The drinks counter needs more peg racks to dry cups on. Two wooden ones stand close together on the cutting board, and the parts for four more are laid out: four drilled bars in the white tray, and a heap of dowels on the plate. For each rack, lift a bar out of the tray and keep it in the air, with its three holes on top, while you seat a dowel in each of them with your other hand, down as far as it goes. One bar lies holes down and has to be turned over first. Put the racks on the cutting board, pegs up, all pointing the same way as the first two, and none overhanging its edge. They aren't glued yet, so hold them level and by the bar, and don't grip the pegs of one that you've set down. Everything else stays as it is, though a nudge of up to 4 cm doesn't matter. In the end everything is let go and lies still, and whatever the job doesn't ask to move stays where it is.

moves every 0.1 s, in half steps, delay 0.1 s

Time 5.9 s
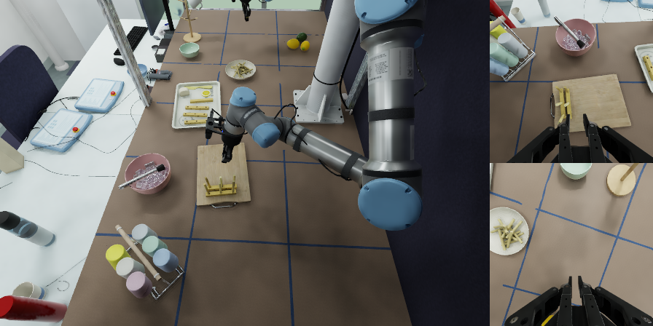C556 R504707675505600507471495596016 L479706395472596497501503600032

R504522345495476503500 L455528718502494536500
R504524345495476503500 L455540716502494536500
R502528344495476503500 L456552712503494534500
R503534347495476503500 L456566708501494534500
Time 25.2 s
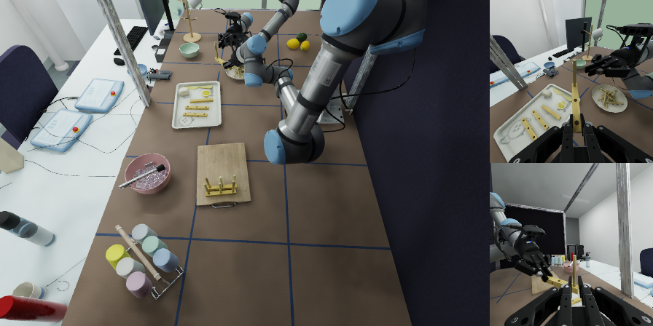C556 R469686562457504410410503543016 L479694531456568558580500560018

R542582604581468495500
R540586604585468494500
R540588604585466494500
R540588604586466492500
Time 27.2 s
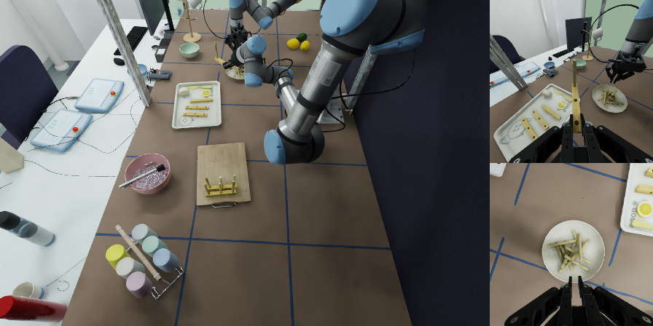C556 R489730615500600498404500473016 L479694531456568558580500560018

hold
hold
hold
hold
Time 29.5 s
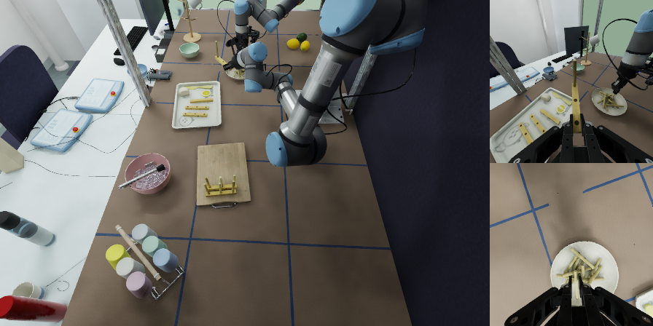C556 R499734606503600500467501406016 L479695531454563563581500559018

R532512470499408498500
R532510470499410498500
R529510471499412498500
R529510473499416498500
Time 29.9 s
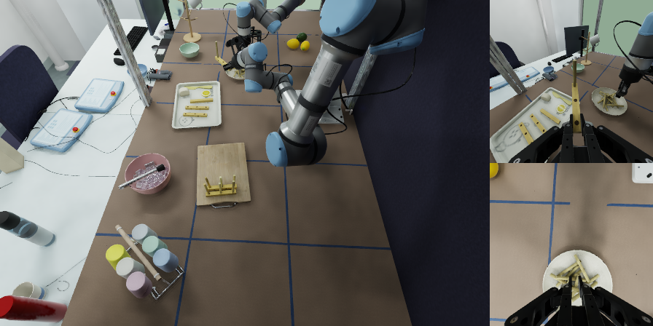C556 R502735602504600501505501400016 L479695531454563563581500559018

R526520476499426498500
R523528480501434498500
R517540486500454500500
R510548493500470500500
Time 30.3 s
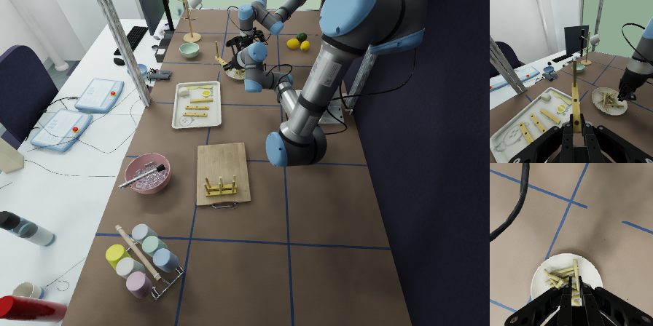C556 R506737599504600501536500407016 L479695531454563563581500559018

R507548498500484500500
R504546499500492500500
R503542503
R503538503
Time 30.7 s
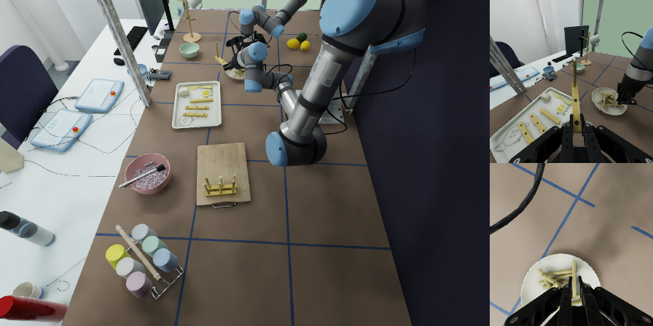C556 R507742598504600502545500411016 L479695531455563563581500559018

R501536502
R501532504
R501528504
R501524502
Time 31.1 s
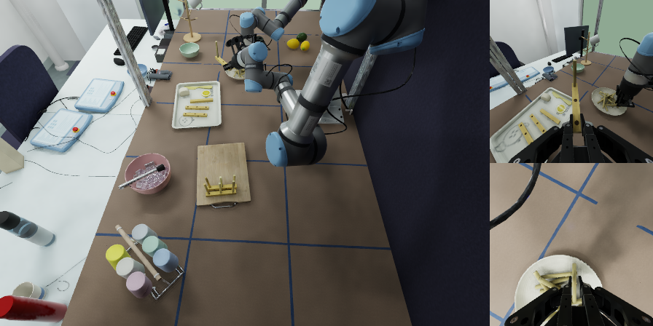C556 R507746598504600502545500411016 L479695532455563563581500559018

R501518502
R501512502
R499508502
R499504502
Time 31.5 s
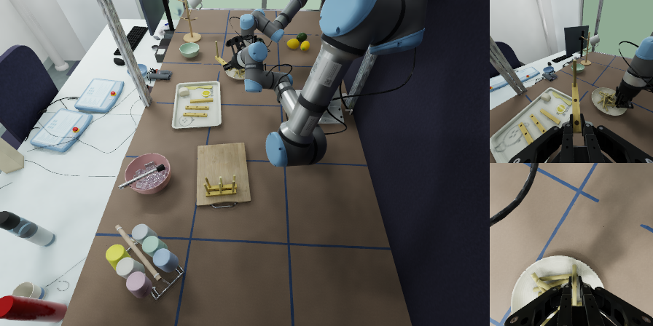C556 R507748598504600502545500411016 L479695531454563563581500559018

R499504502
hold
hold
hold
R499504502
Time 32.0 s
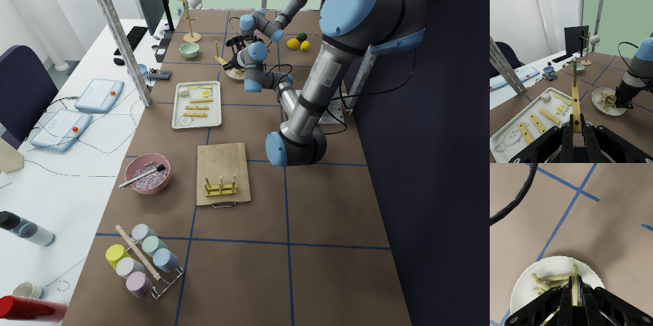C556 R507749598504600502545500411016 L479695531454563563581500559018

R499510502
R502508501
R502508501
R500504500
hold
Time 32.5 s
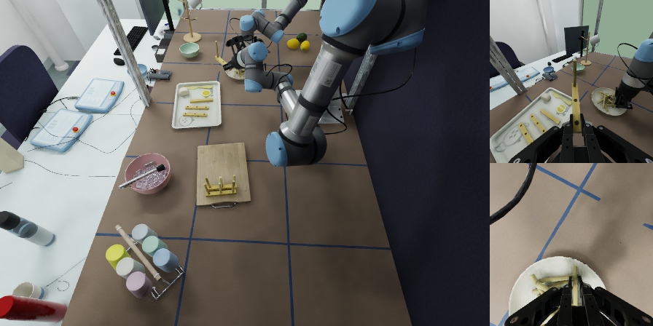C556 R507750598504600502545500411016 L479695531454563563581500559018

hold
hold
R502500501500500500484
R501500502500500500484
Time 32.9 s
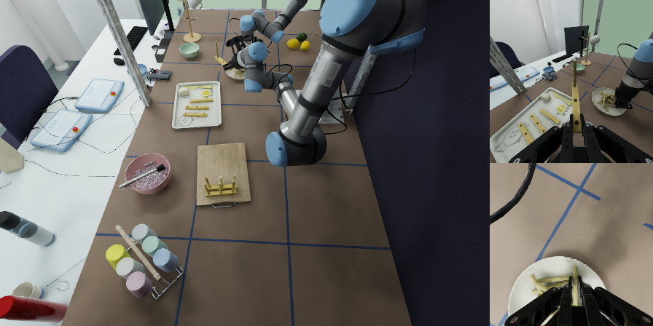C556 R507750598504600502545500411016 L479695531454563563581500559018

R501500502500500500484
hold
R503500503501500498492
R503500503501500498492
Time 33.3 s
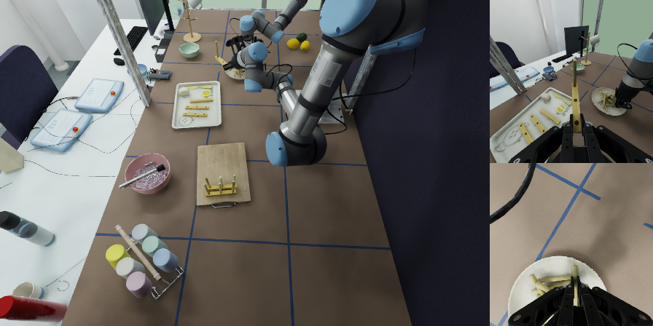C556 R507750598504600502545500411008 L479695531454563563581500559018

R503498503501500498492
R503498503
R502486501
R500476500
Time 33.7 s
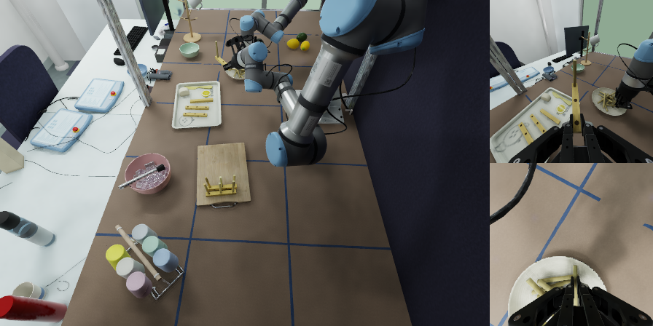C556 R507750598505600502545500411008 L479695531454563563581500559018

R500448500
R498424499
R492394491494514505492
R488372484488526507492
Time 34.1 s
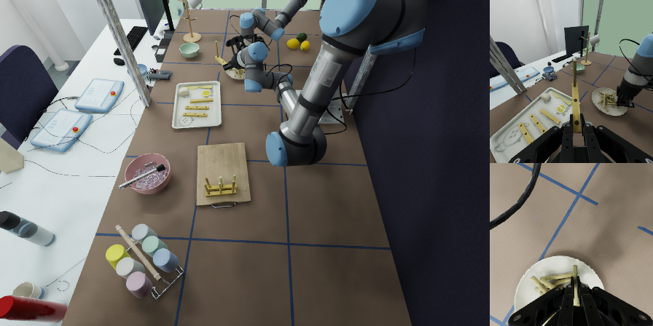C556 R508745599505600502545500411008 L479695531454563563581500559018

R482374470480546513492
R476382460472562517492
R472396452465574519492
R470406447463580520492
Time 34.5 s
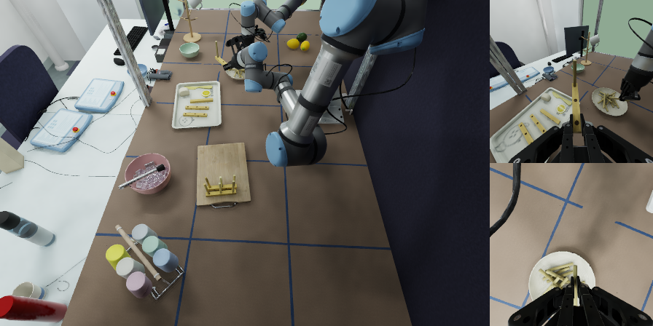C556 R506731596500600495530495405008 L479695531454563563581500559018

R468412447459584517492
R466414446456586514492
R466416444452584509492
R466418444448584506492
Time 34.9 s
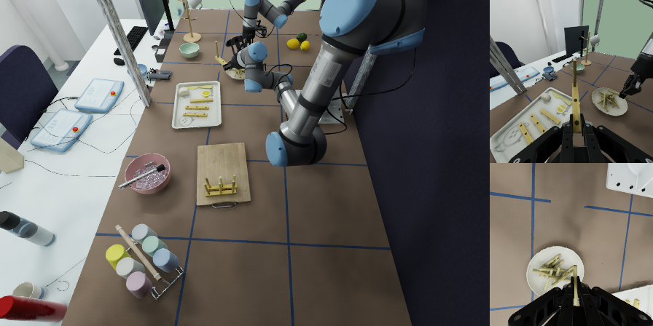C556 R502721589488597481497480402008 L479695531454563563581500559018

R466418444446582501492
R468420447442580498492
R468420447441578495492
R468420447440576493492
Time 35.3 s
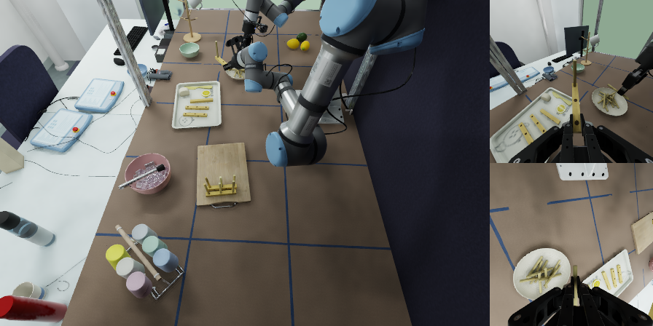C556 R498711582478591466465460415008 L479695531454563563581500559018

R468420447437574488492
R468422447434572483492
R469422449431568478492
R469422449431564473492
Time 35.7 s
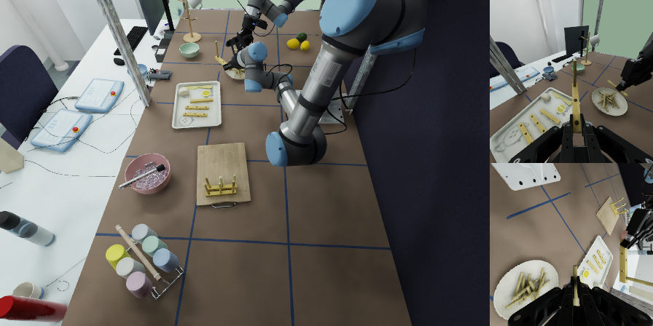C556 R495702576468582451440443443008 L479695531454563563581500559018

R469422449429562471492
R469422449427558470492
R469422449427556466492
R469422449425552465492
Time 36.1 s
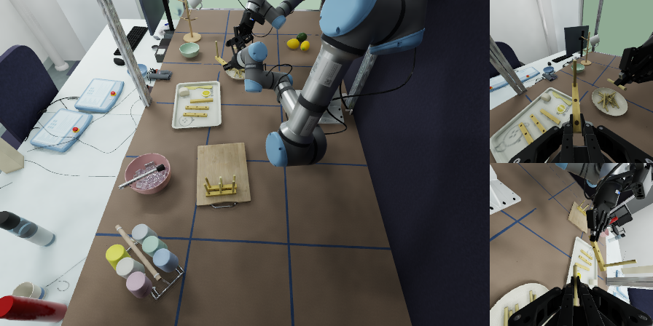C556 R491693570462569438423440479008 L479695531454563563581500559018

R469422449424548461492
R469422449423544457492
R469422449422538454492
R471422450422534452492
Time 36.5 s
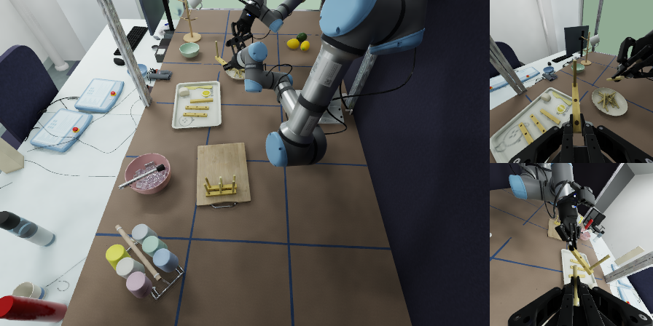C556 R488684563458554427413452514008 L479695531454563563581500559018

R468426447421532450492
R467428442421530450492
R457448425431526457492
R449468410442520464492
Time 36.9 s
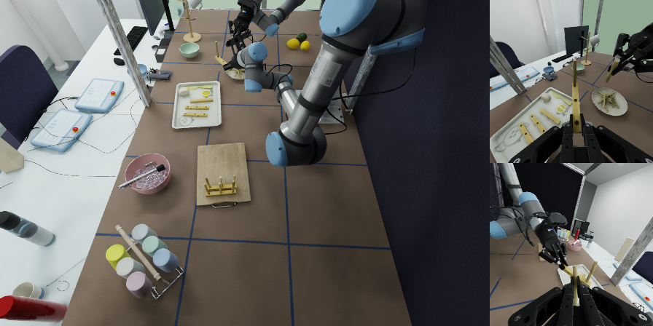C556 R484676557456538418410479538008 L479695531454563563581500559018

R450492406459514476492
R452508409475508484492
R461514426486504492492
R473514444493502496492
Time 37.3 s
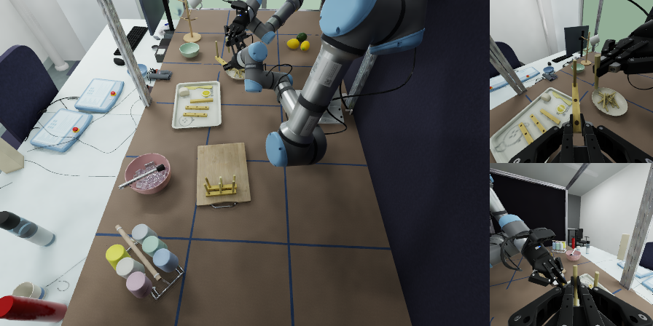C556 R478674547455527415412498547008 L479695531454563563581500559018

R482508463
R490504478
R495500488
R497498495
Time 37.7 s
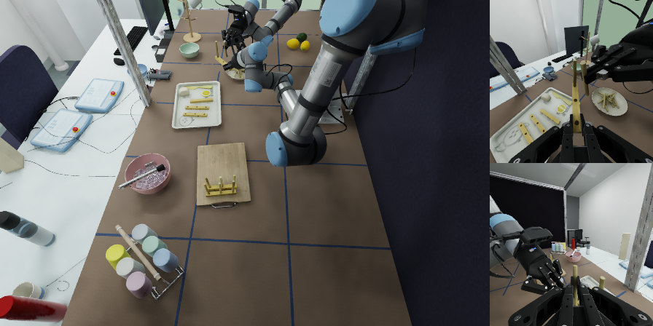C556 R475676542454526415412500547008 L479695531454563563581500559018

R499498498
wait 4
R495502496
R492506491
R484510485502500499492
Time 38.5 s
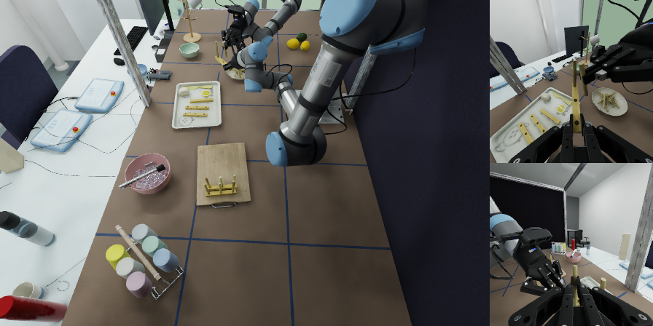C556 R475675541454526415412501547008 L479695531454563563581500559018

R479514479505500497492
R476514476
R475516478505502497492
R478512481
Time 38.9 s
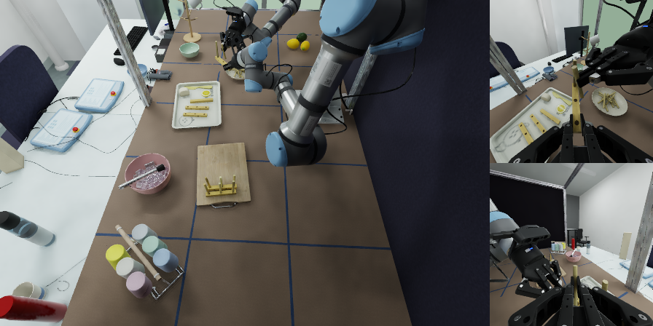C556 R473677538455527415412501547008 L479695531454563563581500559018

R481510486
R488510492
R491510495
R494510498
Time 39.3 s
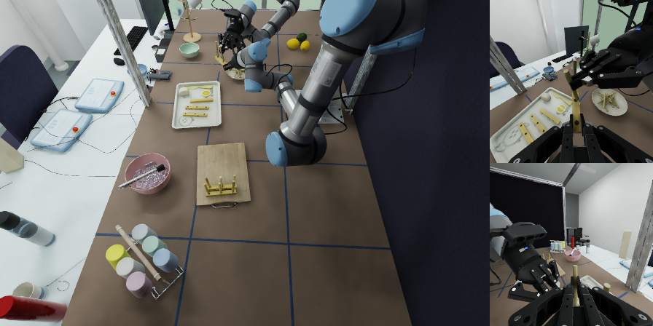C556 R471678536454528416412501548008 L479695531454563563581500559018

R496508499
R499508498
R499506498
R499506496
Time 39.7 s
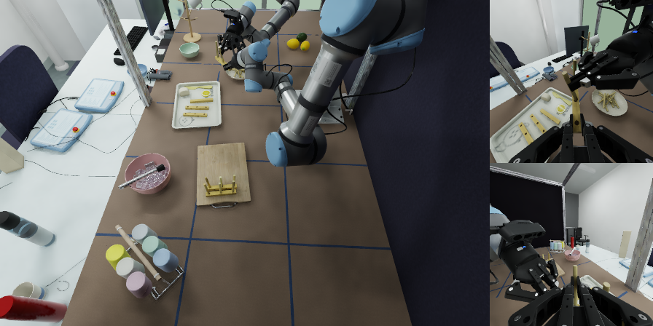C556 R470679536454528416412501548008 L479695531454563563581500559018

R499506496
R499506496
R501506496
R501504498
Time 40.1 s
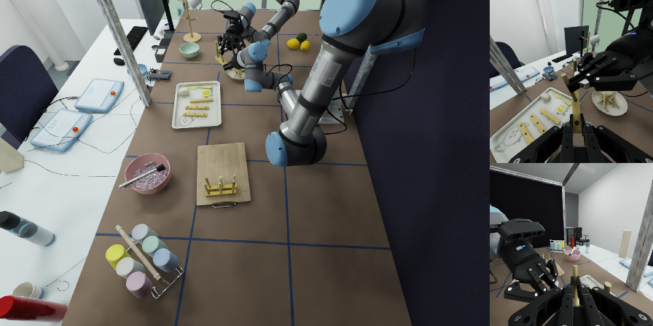C556 R470680536454528416412501548008 L479695531454563563581500559018

R501504498
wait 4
R501500502498500501492
R503500505493500504492
R506498508483500508492
R507498512478500512492
R508498515471500514492
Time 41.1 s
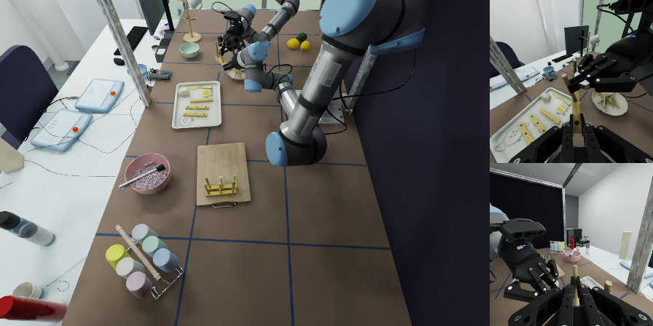C556 R470680536454525415412501548008 L479695531454563563581500559018

R509498517468500516492
R508498517468500516492
R508500515470500516492
R508500515473500515492
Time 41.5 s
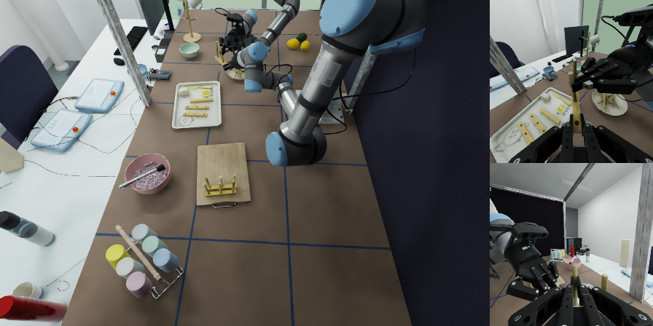C556 R471680538452511413412501548008 L479695531454563563581500559018

R507502512475500514492
R505504510483500509492
R504504507490500505492
R503502505495500503492
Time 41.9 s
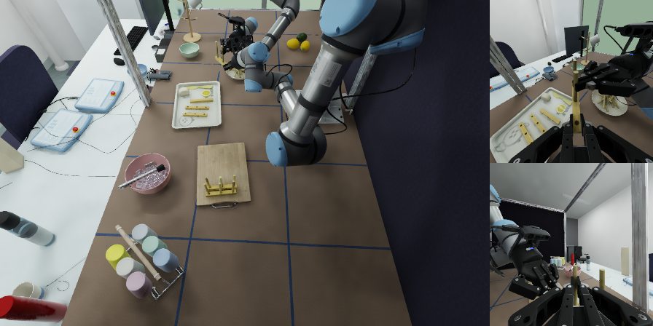C556 R472680539452500412412501548008 L479695531454563563581500559018

R501502502
hold
hold
hold
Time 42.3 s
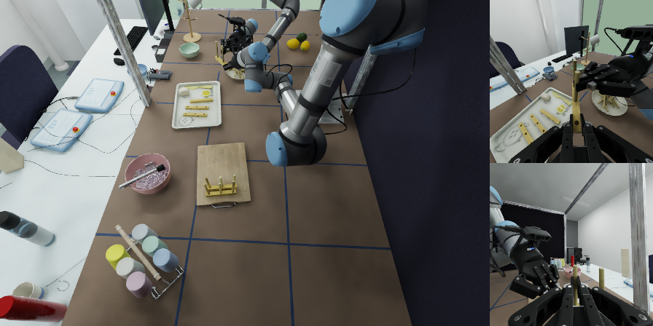C556 R472680539452498412412501548008 L479695531454563563581500559018

hold
R500502500500500500514
R500502500500500500508
R500502500500500500508
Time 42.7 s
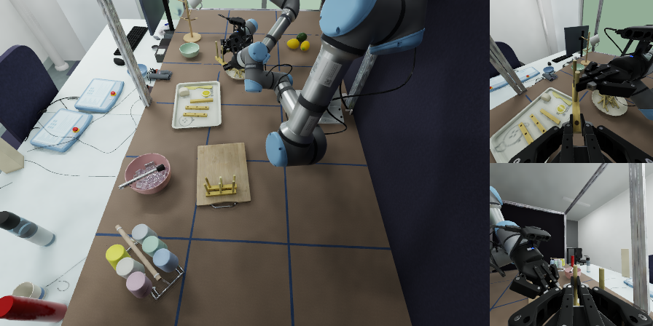C556 R472680539452498412412501548008 L479695531454563563581500559018

R500500500500500500508
hold
hold
hold
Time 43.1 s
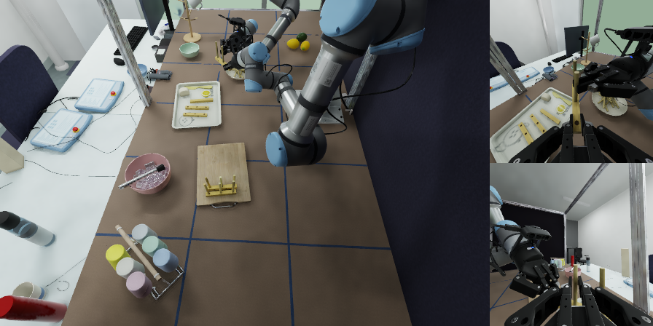C556 R472681539452498412412501548016 L479695531454563563581500559018

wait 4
R504500507
R506500514
R518502537
R528502554
R538512576499508489500
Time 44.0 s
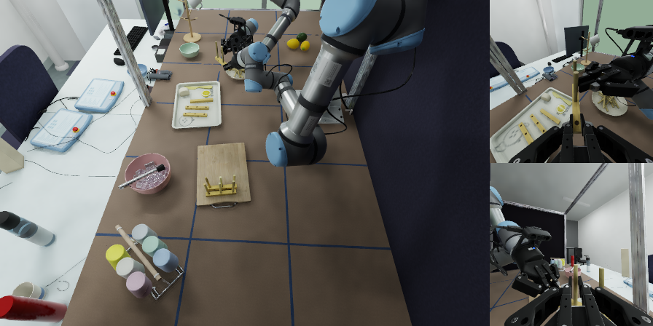C556 R473681541452498412412501548016 L479695531454563563581500559018

R546520591497518480500
R542536583496532463500
R537548573496544451500
R530556563494552442500
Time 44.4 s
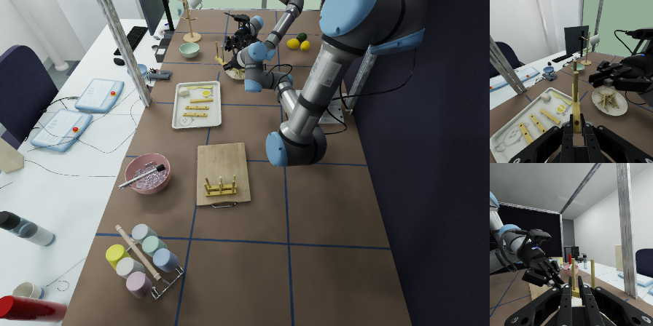C556 R478683551446501416416508554016 L479695531454563563581500559018

R525560555494558436500
R524564553493562433500
R523564550493564431500
R523564549493564431500
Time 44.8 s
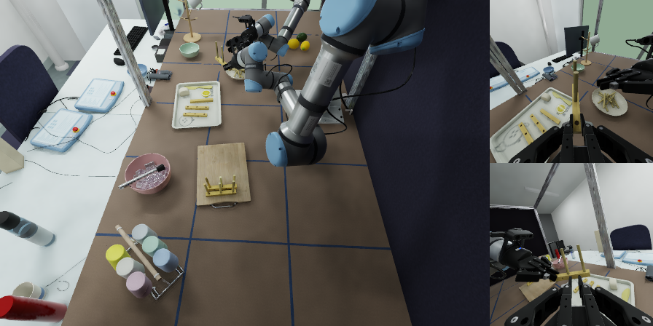C556 R481690557430515430435529570016 L479695531454563563581500559018

R523564549493564431500
R523564549493564431500
R525566549493564431500
R525566551493564431500
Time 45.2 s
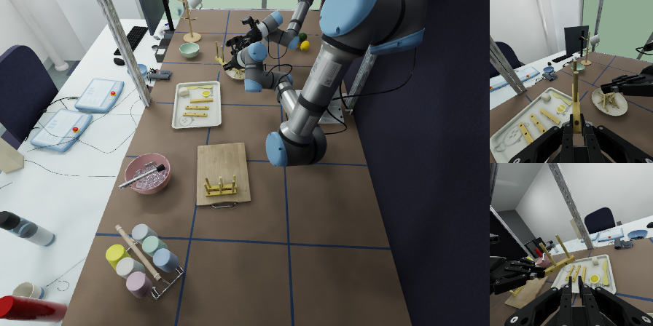C556 R483697563422536449468546583016 L479695531454563563581500559018

R527566552494564429500
R527566552494564429500
R527566550494564429500
R527564552494566429500
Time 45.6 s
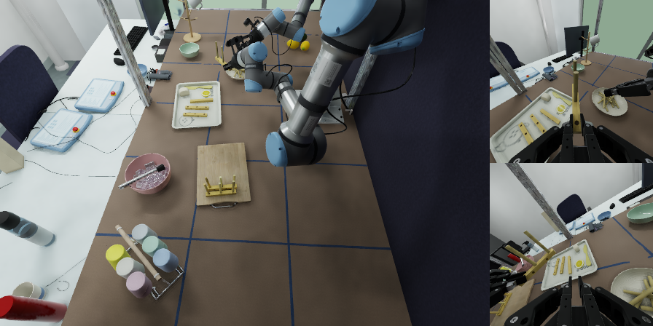C556 R486705568425558468505553585016 L479695531454563563581500559018

R527562550494566429500
R527562550494566429500
R527562550494566429500
R528562548494566429500
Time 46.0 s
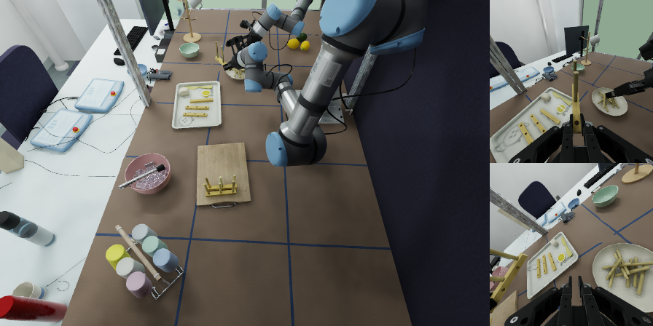C556 R489713574439578485542548577016 L479695531454563563581500559018

R528560548494564429500
R528560546494564429500
R528562546494564429500
R527558543494562434500
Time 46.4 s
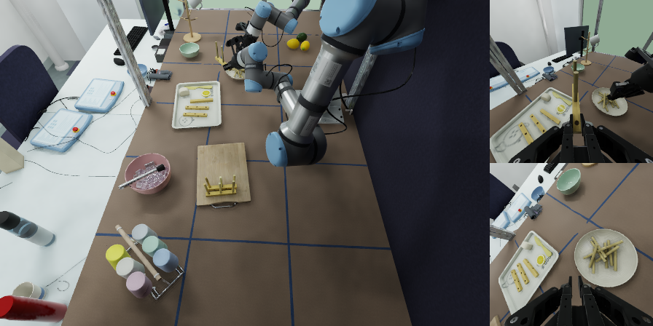C556 R493721579462592496573532561016 L479695531454563563581500559018

R524554538495558438500
R521544533497550447500
R517538528496542455500
R513528520497532466500
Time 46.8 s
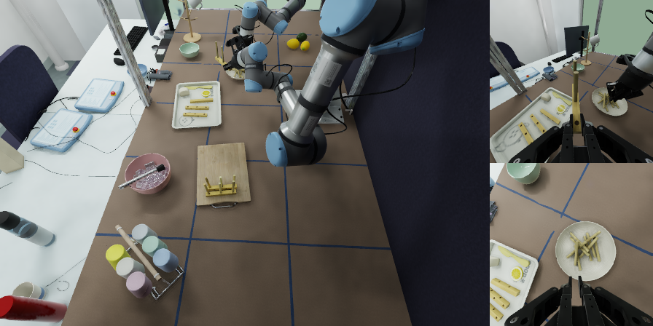C556 R496727584487599500591512540016 L479695531454563563581500559018

R508522515497524474500
R505514510498516485500
R502508507498508491500
R501504504499504496500
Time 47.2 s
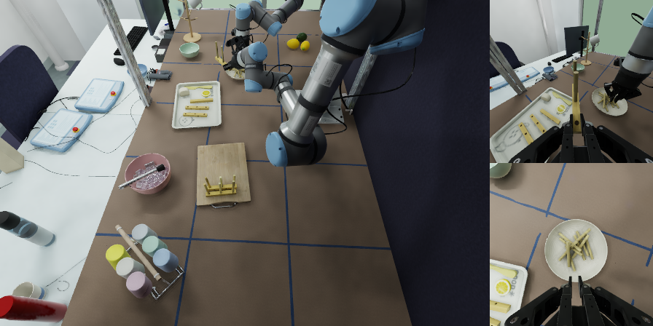C556 R497730586499600500595501530016 L479695531454563563581500559018

hold
hold
hold
hold
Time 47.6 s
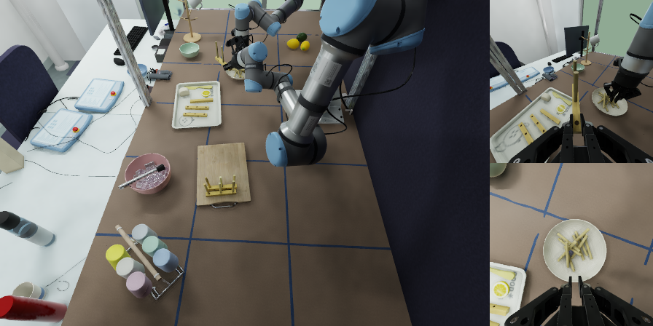C556 R497730587500600500596500529016 L479695531454563563581500559018

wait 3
R499502502500494500500
R499502504499486502500 L500500500502500501490
R498502508499472504500
R496504513498460506500 L500500500503498503490
R494506519496444507500
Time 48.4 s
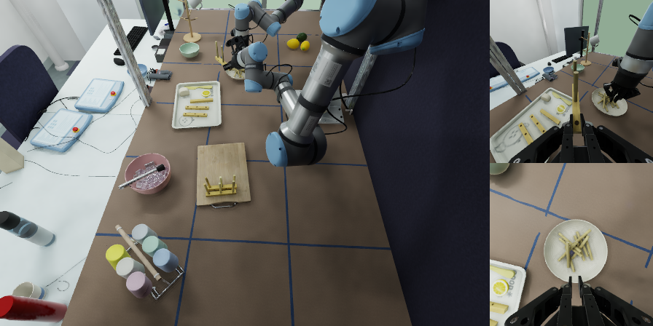C556 R497731587500600500594501534016 L479694531454562563581500559018

R494506521495432509500
R493506525493420510500 L500502500503498503490
R492506529492412512500
R491506531492408512500
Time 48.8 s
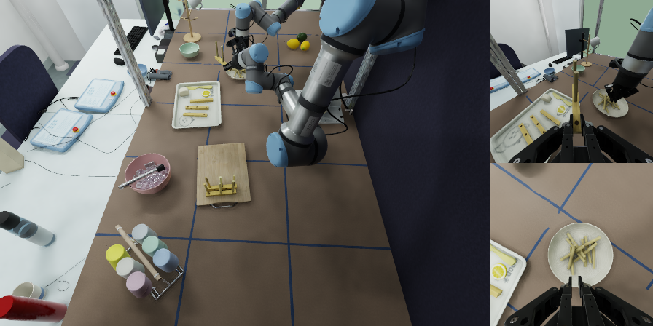C556 R496732589497600497582504557016 L479695531453561564580500559018

R491506531492404512500
R491508531492404512500
R490510533492402512500
R490510533492402512500
